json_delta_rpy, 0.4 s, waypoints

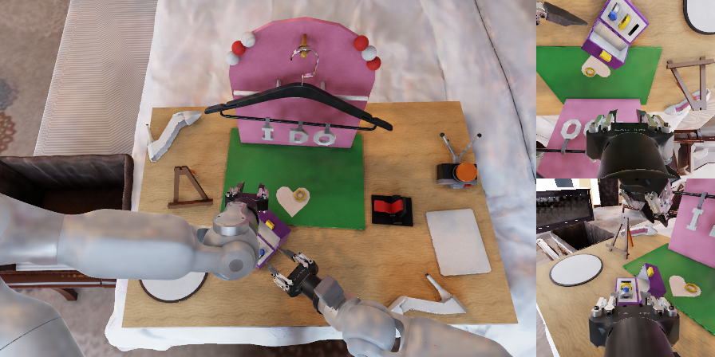R 365 61 162, 49 67 -56, 80 -60 0, 44. L 509 133 257, 70 4 -71, -7 100 0, 39. Camera 167 26 1077, 40 8 -91, 14 -99 -2

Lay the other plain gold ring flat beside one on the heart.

{"right": {"position": {"x": -1.7, "y": 9.7, "z": -9.8}, "rotation": {"roll": -0.4, "pitch": 0.3, "yaw": 0.0}}, "left": {"position": {"x": -0.2, "y": -0.5, "z": -0.3}, "grip": 0.38}}
